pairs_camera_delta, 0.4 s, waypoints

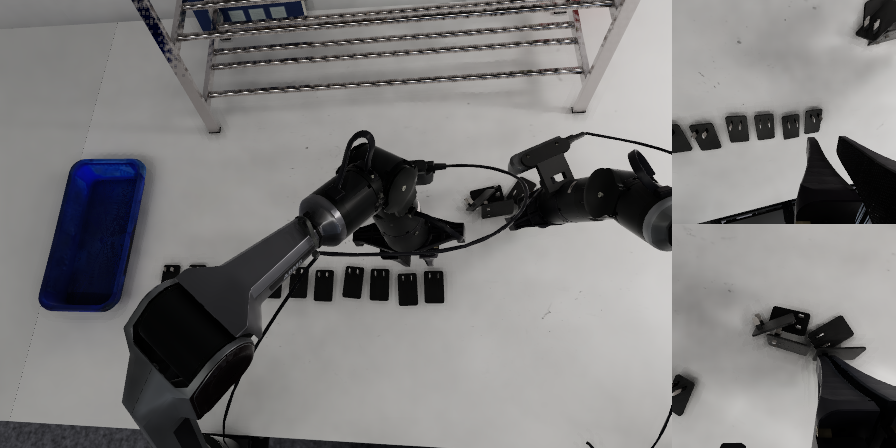R 299 -28 838, -13 3 99, 91 -40 13, 5. L 117 44 767, 32 44 84, 94 -5 -34, 26. Camera 823, -14 -39 -91

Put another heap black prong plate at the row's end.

R: position x=-9 y=-9 z=-30 rotation rx=-0.2 ry=-0.7 rz=+0.0 grip=-5 | L: position x=-48 y=+3 z=+9 rotation rx=+0.4 ry=+0.3 rz=+0.2 grip=+2
